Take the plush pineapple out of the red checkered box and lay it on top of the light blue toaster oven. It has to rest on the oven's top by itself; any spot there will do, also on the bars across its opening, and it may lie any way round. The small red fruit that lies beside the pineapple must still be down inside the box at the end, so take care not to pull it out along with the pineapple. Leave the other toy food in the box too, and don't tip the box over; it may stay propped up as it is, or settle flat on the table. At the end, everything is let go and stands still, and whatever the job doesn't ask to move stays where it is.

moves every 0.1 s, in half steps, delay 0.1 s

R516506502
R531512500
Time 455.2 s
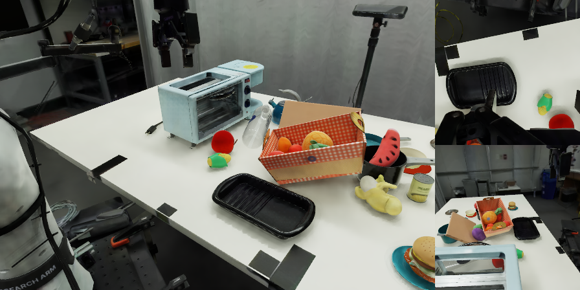C530 R474538405499598480435515574089e401459326

R568526501501494499500
R603536502501488496500
R639548504503474492500
R658556504503462492500
R670558507504450490500
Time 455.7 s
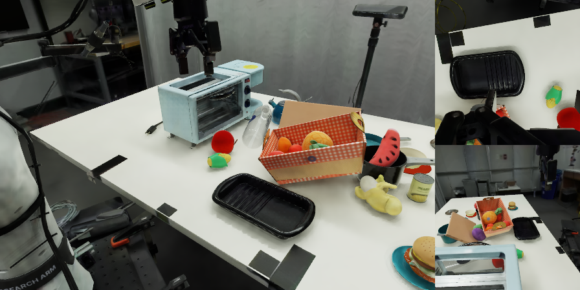C530 R490545404504598482429516569089e408458330

R672558510504444487500
R672556510506438486500
R671554511506436483500
R670556510506436483500
R670560510506438483500
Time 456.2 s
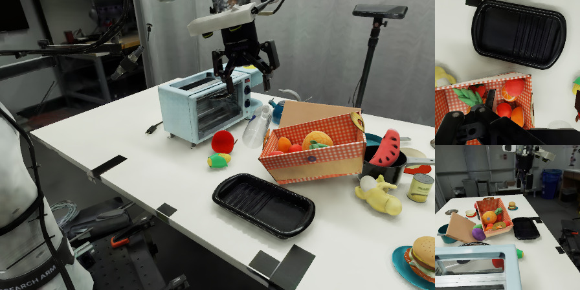C530 R518555405516598489412519544089e420458336

R664568510504446487500
R661576510503454489500
R640576511500466492500
R619574512499476493500
R586560514500486494500
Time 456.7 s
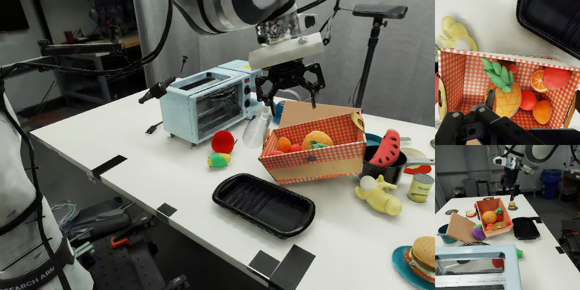C530 R544569405525597498405525518089e435461343

R564546513499490496500
R544528510500494497500
R532516507499494496500
R524504504499496496500
R520498503499496496500
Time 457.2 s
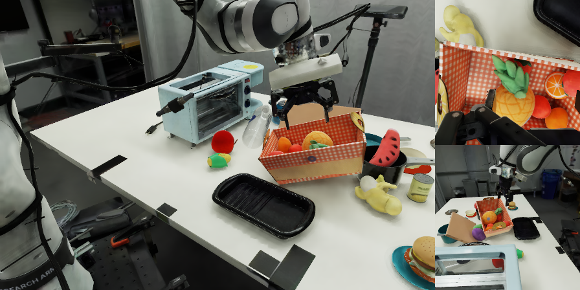C530 R551578406525597499404525515089e445465348

R518496502
R517494500
R516496502
R516496502
R514498500
R511500500
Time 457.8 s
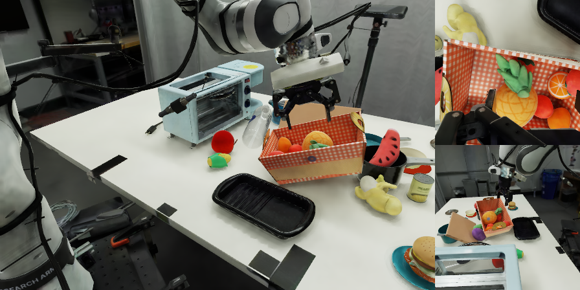C530 R553577406526596499404526514089e445466348

R506500500
hold
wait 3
R506512506
R514526511
R524546519494498503487
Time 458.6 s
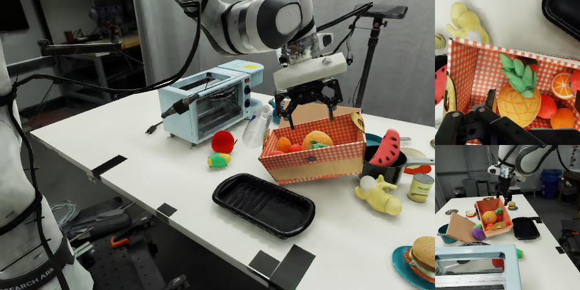C530 R554578406527596499405527513089e447466349

R534564526490496504487
R537576523490496504485
R534584520490498504495
R527576513494500503495
R521564507
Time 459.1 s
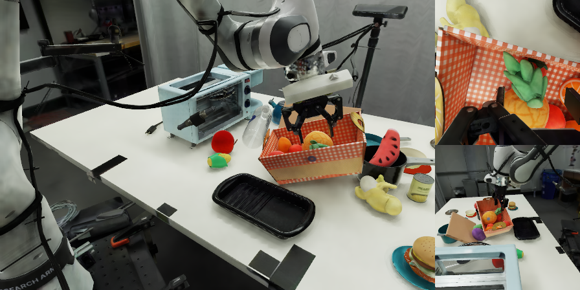C530 R559589408525597495404525508071e455472353

R516546504
R510532502
R507518501
R504512501
R503506503
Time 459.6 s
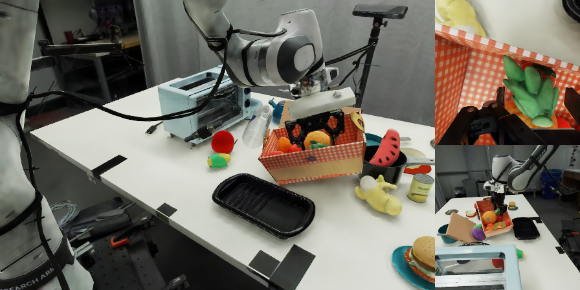C530 R561598408524597495403525507070e460476356

hold
hold
hold
hold
hold
R500502503499502499460
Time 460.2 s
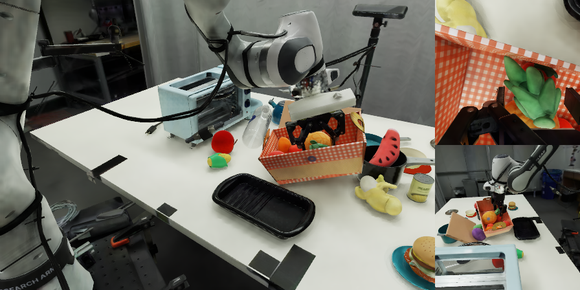C530 R562598408525597494404525508070e460476356

R500502503499502499460
R499502501500500500460
R497498500500500500460
R487486493500500500460
R476474490500500500460
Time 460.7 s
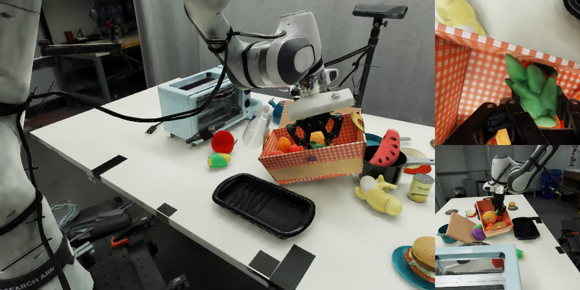C530 R562599409525597494404526509040e460476357

R468446490500500500461
R456420490500500500461
R444384488499500501461
R429362485
R415350491506508506490
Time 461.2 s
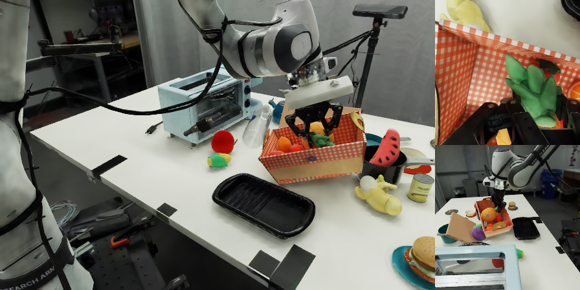C530 R560589409527596494404528509040e455473355

R402348498511514509490
R395366510515518510490
R392386519518520510490
R402418523515516510490
R412442522511512509490
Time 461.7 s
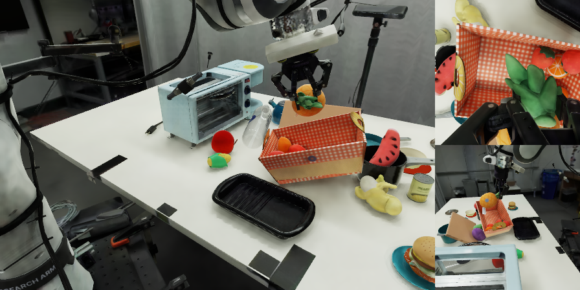C530 R550564413526596499405526519039e441464348

R429466513507506510490
R441478508503504509490
R453490501503502509490
R462494495501502507490
R465496493501500507490
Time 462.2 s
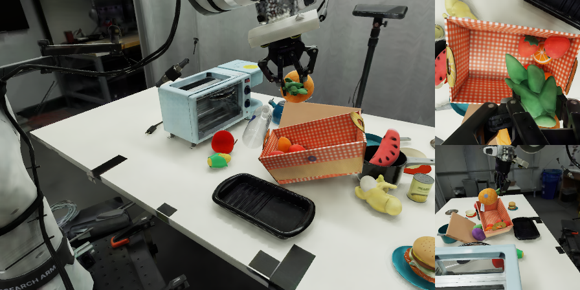C530 R543558417526597501406525524039e436462345

R466496491501500507490
R466496491501500507490
R468494493501500507490
R472494491
R482494493
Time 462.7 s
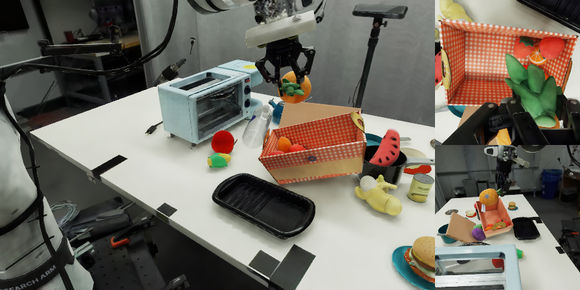C530 R541558417524597502406523525039e435461345

R490496493
R499500496
R504502496
R506504500
R507502501
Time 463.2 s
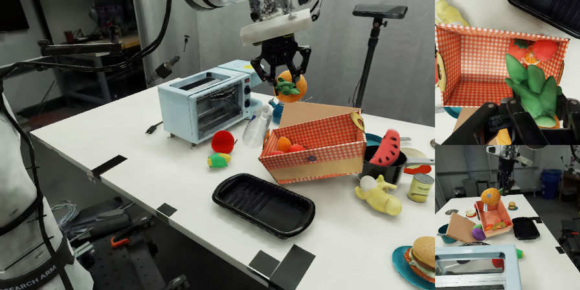C530 R538557416522597502405521524039e433461344

R504502504
R504502504
R504502504
R504502504
R504502504
R504502504
R491500517
R480498528
R450492558503504500490
R423488581506508500490
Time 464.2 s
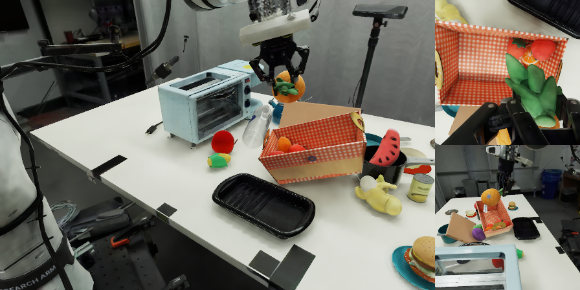C530 R536557418522597502405521523039e432461344

R393482605511516503490
R372476618516522504490
R362472619518528504490
R359470616521532504490
R359474610523534506490
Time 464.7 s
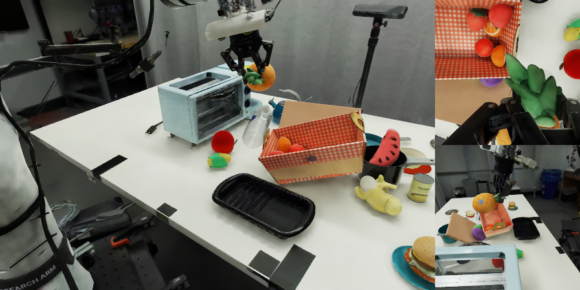C530 R515555442520597510407516534039e429460346

R360478609525536506490
R363484609527536504490
R365488610527536504490
R363494612524532504490
R365498613521528504490
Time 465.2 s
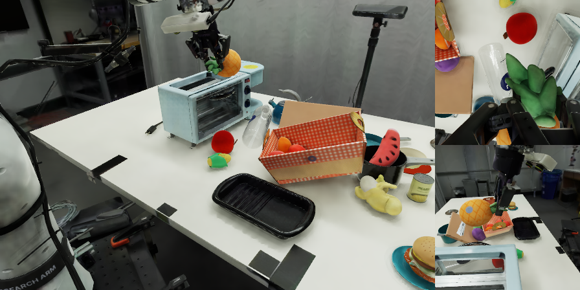C530 R489552465518596521415505552039e425460349

R370516616516522502490
R379534619510516499490
R406562604506510497490
R431584590504506499490
R465586562503506497490
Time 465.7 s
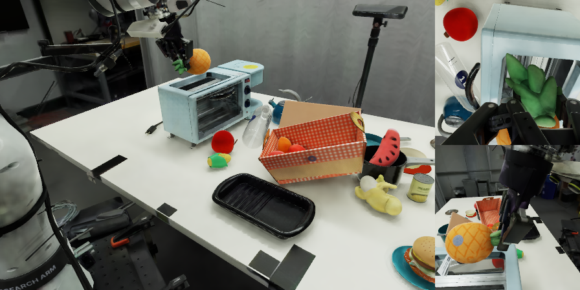C530 R466556482518595525419500558039e425462354

R490580541503506497490
R503558528503504497490
R505538520504504496490
R504522516503504494490
R506512511503504494490
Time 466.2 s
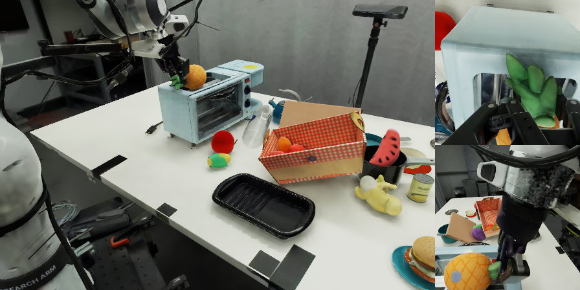C530 R462569487517595525419499559039e430465362

R503512509503504494490
R503512509501502496490
R503512509501502496517
R503512506501502496517
R503510506501502496531
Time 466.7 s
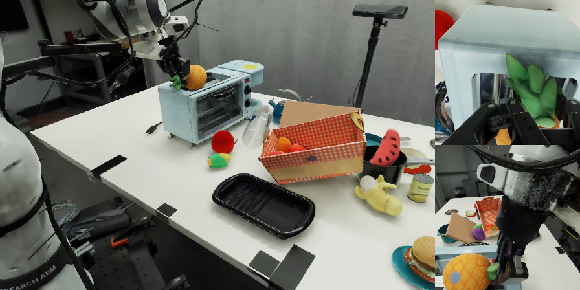C530 R462570488517595525419499559043e430466362

R503506506501502496524
R501490504503502494515
R499474501501502496505
R497440497
R493412490
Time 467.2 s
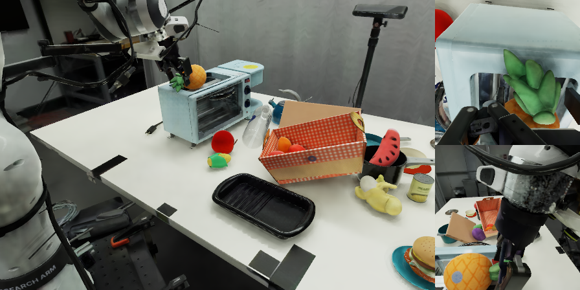C530 R462569489518595527419499559070e430465362

R489392480
R482384473
R482402473
R485426473
R489458477
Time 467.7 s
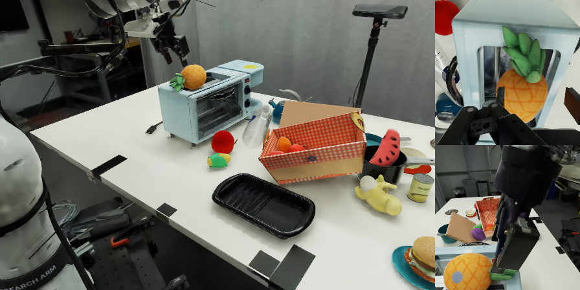C530 R462551488520594528420499561070e425463357

R490482482
R490494484
R492498486
R492496486
R492496486
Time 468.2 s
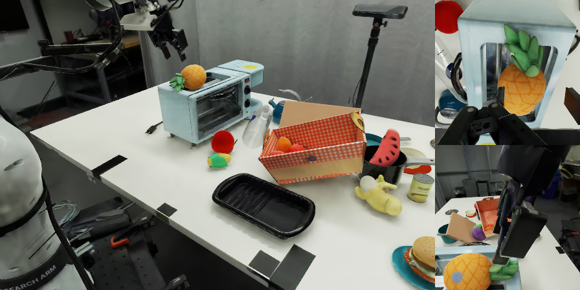C530 R461550487520594527420499560070e424462355

R492496489
R494494491
R496496496
R499498496
hold
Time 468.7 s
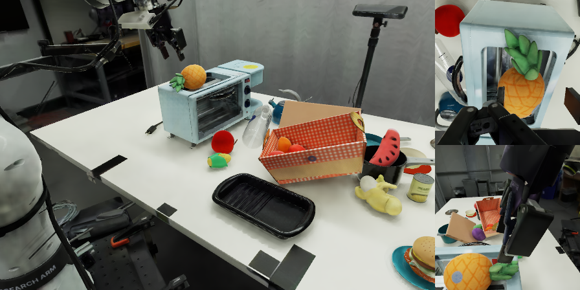C530 R460549486519595526420500560070e423462354

hold
hold
hold
hold
hold
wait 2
